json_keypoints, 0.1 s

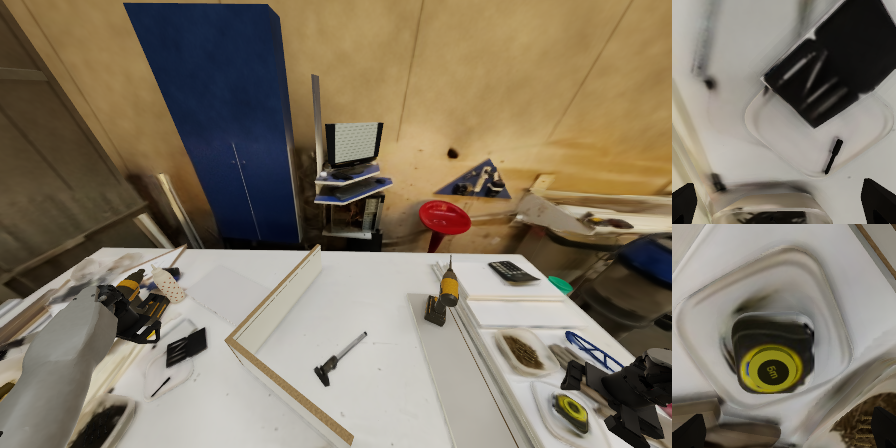R 285 -593 171, 1 0 -100, 71 70 0, 89. L 443 692 154, 0 0 -100, -19 -98 -1, 89. Base. Camera 153 59 821, 82 0 -58, 0 -100 0
{"right": {"points": [283.4, -592.6, 291.4, 245.9, -631.3, 171.2, 323.4, -555.0, 171.6]}, "left": {"points": [442.7, 691.6, 273.7, 432.5, 638.7, 153.4, 453.5, 745.7, 154.0]}, "base": [0.0, 0.0, 0.000]}

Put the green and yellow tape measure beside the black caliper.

{"right": {"points": [279.0, -599.1, 265.9, 239.8, -638.3, 146.1, 318.0, -561.0, 145.7]}, "left": {"points": [442.8, 691.5, 273.6, 432.5, 638.8, 153.2, 453.6, 745.8, 154.0]}, "base": [0.0, -0.1, 0.001]}
